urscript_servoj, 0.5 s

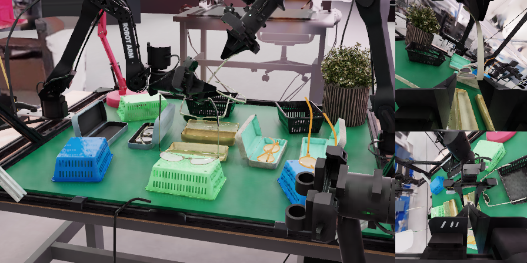R joints -24 108 99 -54 -32 5, 99 -16 216, -33 57 -75, 84 -18 -51, 0. L joints 20 119 36 80 33 -28, 66 4 124, -21 -98 -4, -85 17 50, 38. Camera -1178 -266 485, 91 23 -35, 25 -97 0
servoj([-0.4162, 1.8769, 1.7266, -0.9471, -0.5624, 0.0863]) # right
rq_move(255) # right
servoj([0.3527, 2.0726, 0.6288, 1.3876, 0.5726, -0.4929]) # left
rq_move(132) # left

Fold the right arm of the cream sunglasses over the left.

servoj([-0.3954, 1.7509, 1.4551, -0.8985, -0.5600, 0.0433]) # right
rq_move(255) # left
